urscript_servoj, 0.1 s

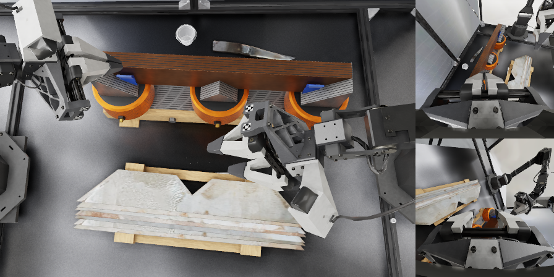R joints 0 -17 34 1 17 -68, -16 -43 269, -3 84 -54, 38 51 77, 56. L joints 22 -30 40 -1 27 5, 137 127 275, 30 -75 -59, -94 -33 -5, 0. Camera -129 -23 805, 26 1 -97, -1 -100 -1
servoj([0.0013, -0.2979, 0.5994, 0.0101, 0.3004, -1.1782]) # right
rq_move(36) # right
servoj([0.3899, -0.5309, 0.6930, -0.0255, 0.4703, 0.0920]) # left
rq_move(255) # left

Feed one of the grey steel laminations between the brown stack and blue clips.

servoj([0.0231, -0.2125, 0.4864, 0.0062, 0.4041, -1.3228]) # right
rq_move(39) # right
servoj([0.4563, -0.4656, 0.5855, -0.0858, 0.5928, 0.2008]) # left
